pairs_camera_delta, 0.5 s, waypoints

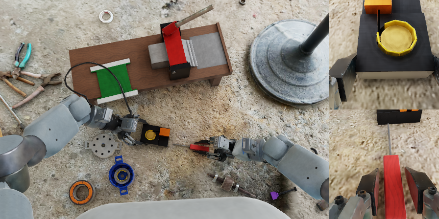R 116 140 1196, -83 3 56, 16 -94 29, 30. L -65 93 1208, 75 30 59, -17 95 -28, 70. Camera 1197, 0 -29 -96

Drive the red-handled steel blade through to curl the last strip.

R: position x=+1 y=-8 z=-27 rotation rx=+0.0 ry=+0.0 rz=+0.0 grip=+5 | L: position x=+0 y=+1 z=+0 rotation rx=-0.5 ry=-1.2 rz=+0.4 grip=-35
